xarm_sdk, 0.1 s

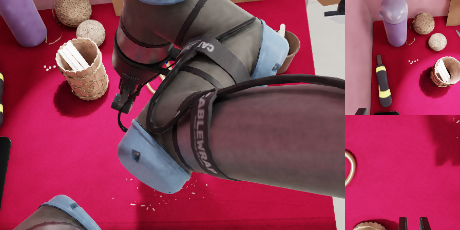R 374 137 120, 8 29 -95, -97 25 0, 14. L 370 364 409, 45 -1 -89, 3 -100 3, 87. Camera -1 -2 700, 50 9 -86, 5 -100 -8
right.set_servo_cartesian([373.8, 137.3, 120.0, -180.0, 17.6, -104.6])
right.set_gripper_position(136)
left.set_servo_cartesian([370.5, 364.4, 409.4, 178.3, -27.0, 2.4])
left.set_gripper_position(848)

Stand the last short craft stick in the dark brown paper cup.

right.set_servo_cartesian([329.4, 92.1, 103.0, -180.1, 2.6, -96.8])
right.set_gripper_position(133)
left.set_gripper_position(850)
